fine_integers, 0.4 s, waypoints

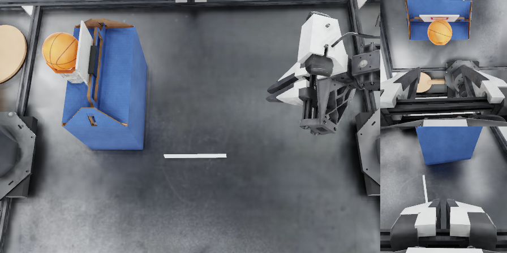R 56 -136 240, 12 67 -73, 98 -18 0, 7. L 129 294 366, -1 -25 -97, -100 1 1, 75. Camera -173 -7 781, 30 2 -95, 0 -100 -2
5571,-13634,23977,-19674,-16350,-7682,667,12895,29436,36565,20737,-20895,2616,7473

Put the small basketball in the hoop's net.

5565,-13637,23988,-19687,-16348,-7691,5272,12898,29437,36564,20739,-20895,2616,7496
